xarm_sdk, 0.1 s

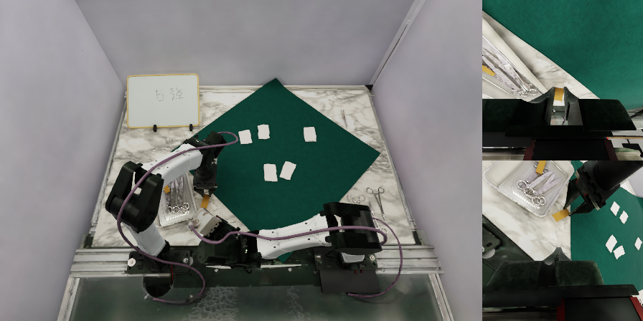R 102 107 83, 73 44 -52, 66 -66 36, 0. L 230 158 44, 6 2 -100, -5 -100 -2, 22. Camera -154 41 950, 49 -1 -87, -2 -100 0
right.set_servo_cartesian([102.3, 107.2, 82.9, 145.5, -50.5, 72.8])
right.set_gripper_position(0)
left.set_servo_cartesian([230.1, 158.0, 43.6, -178.9, -3.4, -2.8])
left.set_gripper_position(215)

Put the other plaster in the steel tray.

right.set_servo_cartesian([96.3, 93.6, 121.4, 144.6, -55.9, 69.4])
left.set_servo_cartesian([232.2, 169.5, 114.0, -179.9, -4.5, -3.7])
left.set_gripper_position(111)
